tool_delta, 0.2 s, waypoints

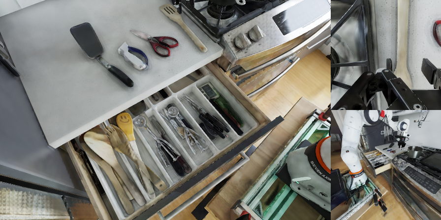R 72 504 664, 10 99 -12, -86 2 -51, 50. Camera 591, 0 89 45, 100 0 0

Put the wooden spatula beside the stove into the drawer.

R494501507497502500501
